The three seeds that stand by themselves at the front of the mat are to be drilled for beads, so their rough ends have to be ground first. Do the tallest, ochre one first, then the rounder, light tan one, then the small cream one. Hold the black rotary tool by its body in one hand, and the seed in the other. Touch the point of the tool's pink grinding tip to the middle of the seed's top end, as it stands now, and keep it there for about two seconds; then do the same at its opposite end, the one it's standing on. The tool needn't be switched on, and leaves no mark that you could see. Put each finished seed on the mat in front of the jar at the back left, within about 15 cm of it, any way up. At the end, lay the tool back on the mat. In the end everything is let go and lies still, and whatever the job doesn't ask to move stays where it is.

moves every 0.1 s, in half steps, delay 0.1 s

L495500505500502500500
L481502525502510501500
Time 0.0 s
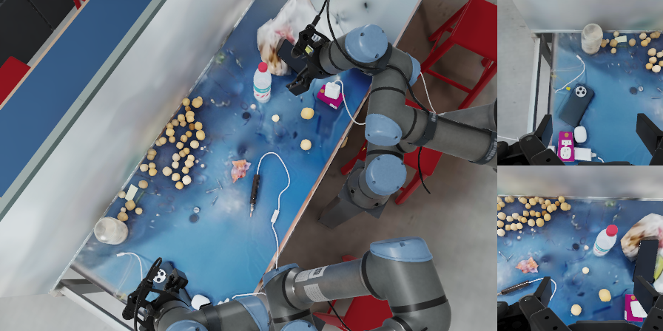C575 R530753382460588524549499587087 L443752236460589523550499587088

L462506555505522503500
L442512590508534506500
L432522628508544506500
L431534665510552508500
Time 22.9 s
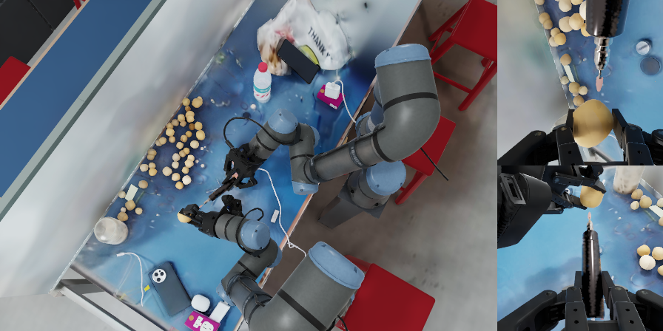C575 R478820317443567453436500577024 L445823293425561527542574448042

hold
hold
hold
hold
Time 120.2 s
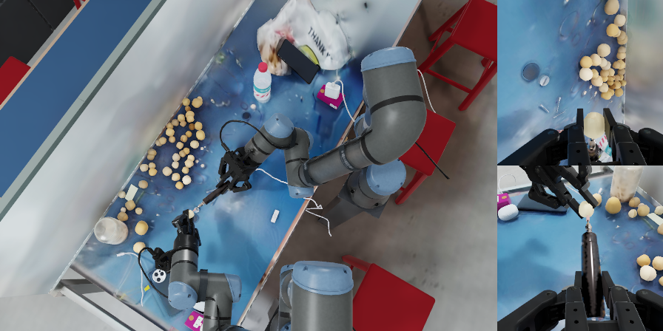C575 R473820314440564452438500579024 L448822295491561579458426553023

R505502505
R505502505
R503500505
R505500505
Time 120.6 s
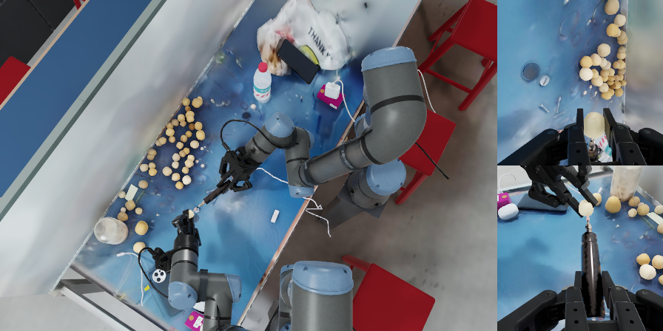C575 R474821315440564452438500579024 L448822295491561579458426553023

R505500505
R505502503
R503502503
R502502501
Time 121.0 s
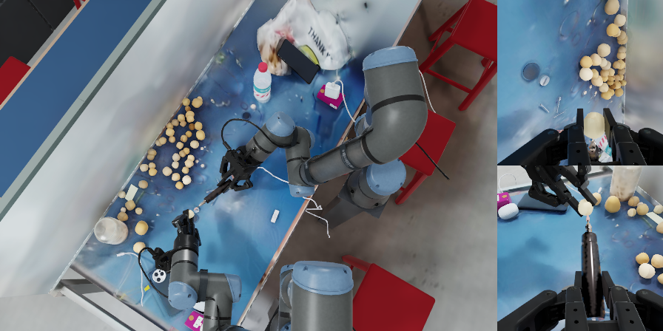C575 R474821315440564452438500579024 L448822295491561579458426553023

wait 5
L496502499501500504490
L487508497498504511490
L476516494495508522490
L463526491490514533490
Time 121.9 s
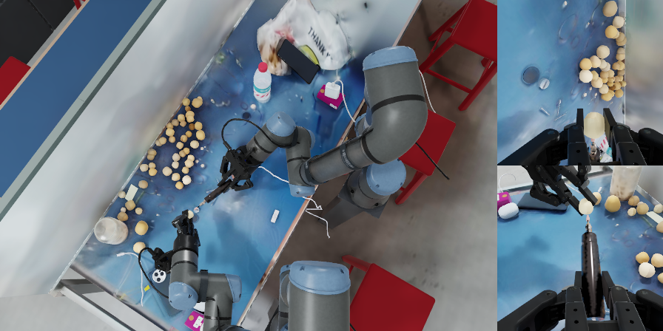C575 R475821315440564452438500579024 L447823294490561579462425554023

L452532487486518545490
L442540483482522554490
L436542481479524559490
L433546477476524563490
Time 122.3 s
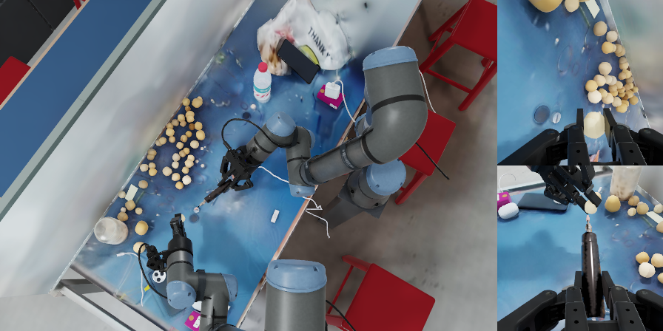C575 R475821315440564452438500579024 L438829292481564574491423564023

L432546475473526566490
L434546473472526569490
L436544472469526567490
L440540472467524566490
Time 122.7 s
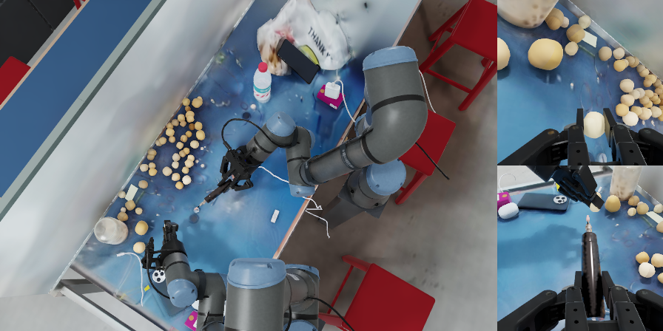C575 R475821315440564452438500579024 L426837287465565568531440574023

L445536470466522562490
L452530473466520556490
L459526475469518551490
L468520477472514544490
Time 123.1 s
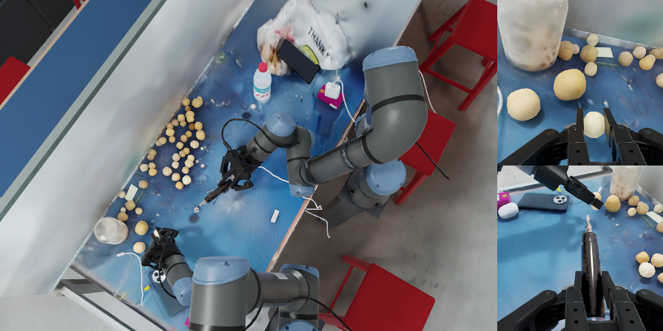C575 R475821315440564452438500579024 L416843282449562560559474577023

L477516481478512536490
L482510486482508527490
L490506492490506517490
L495504497496502507490
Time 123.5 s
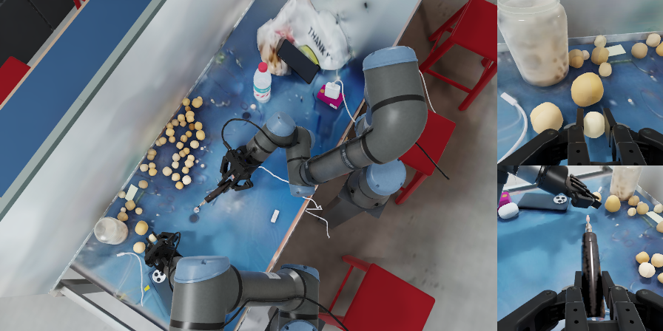C575 R475821315440564452438500579024 L412846279440558556567498574023

hold
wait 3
L498504500
L498508500
L498510500
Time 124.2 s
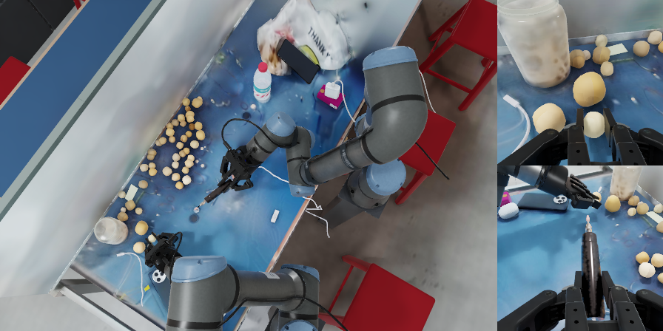C575 R475821315440564452438500579024 L412847278440557556568500574023

L499508502
L499508502
L499508502
L498506500
